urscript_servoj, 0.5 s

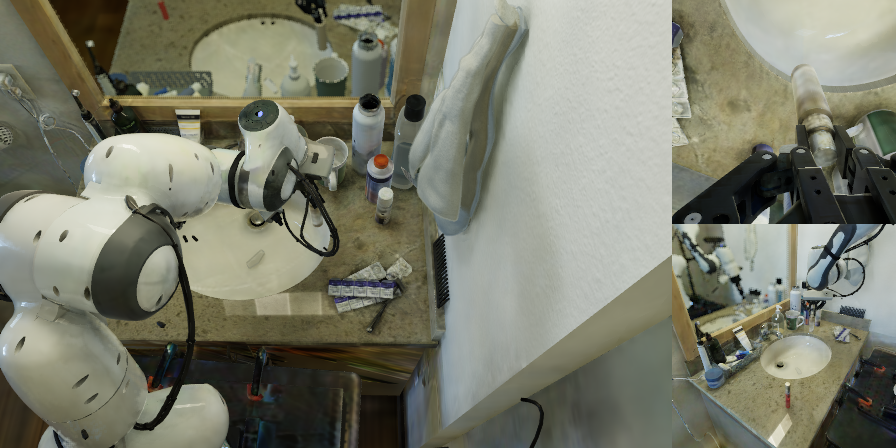R joints 19 14 -36 -134 -4 157 43, 533 -195 152, 12 -21 -97, 84 55 -2, 22. Camera -65 -288 1186, 46 4 -89, 7 -100 -1
servoj([0.3252, 0.2525, -0.6316, -2.3347, -0.0711, 2.7358, 0.7506])
rq_move(190)

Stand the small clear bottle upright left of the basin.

servoj([0.4621, 0.1548, -0.6509, -2.4230, -0.1985, 2.7206, 0.9653])
rq_move(254)
